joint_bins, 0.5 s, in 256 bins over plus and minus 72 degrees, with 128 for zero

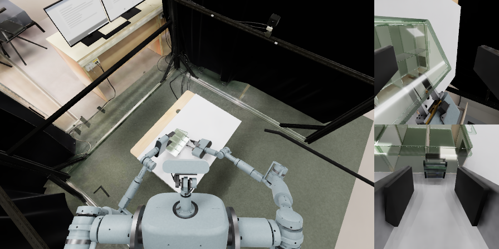R joints -10 70 22 -69 64 17 -26, 558 -17 23, 47 68 -57, 82 -57 0, 47. L joints -128 -94 122 -110 1 46 -82, 564 123 135, 71 -49 -50, 40 -31 86, 88. Camera 61 -11 1350, 45 1 -89, 2 -100 -1

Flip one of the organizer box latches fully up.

129 131 128 131 129 128 127 54 128 130 129 129 129 126 126 254
